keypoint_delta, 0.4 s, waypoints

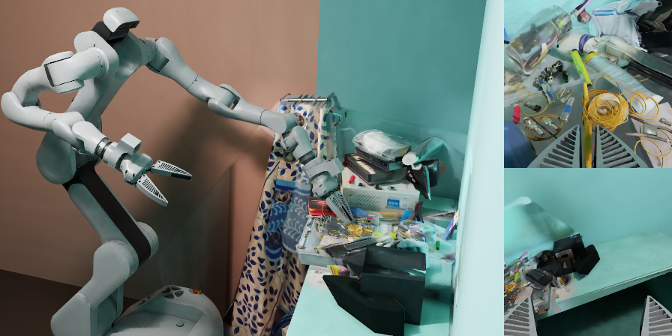R -219 615 1504, 87 38 -31, -43 28 -86, 119. L 333 827 1754, 54 75 -39, -58 0 -81, 15. Camera 916, 0 34 94, 100 0 0

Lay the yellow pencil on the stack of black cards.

L501513499498499496503499504
